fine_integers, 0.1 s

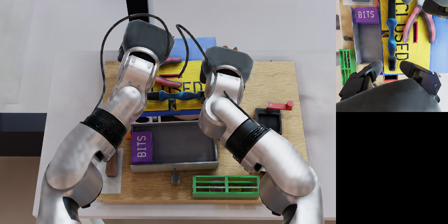R 417 -44 161, -2 24 -97, 100 5 -1, 32, tips -12 56 127, -13 96 125, -47 34 57. L 452 63 180, 5 -3 -100, 90 -42 5, 16, tips 23 65 119, 27 87 123, 51 33 44. Camera 3 2 892, 45 3 -89, 4 -100 -1
41698,-4378,16099,-20375,-21354,-2443,3232,-1199,5565,12744,-1277,9644,12482,-4733,3420,5681,45171,6296,18033,26079,16587,340,1566,2329,6523,11882,2656,8724,12315,5106,3315,4438

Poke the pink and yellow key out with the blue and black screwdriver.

41781,-4318,15043,-20403,-21336,-2440,3888,-1187,5653,12728,-1257,9570,12466,-4733,3421,5678,45160,6325,18023,26073,16601,361,2204,2327,6529,11881,2630,8639,12285,5104,3316,4431
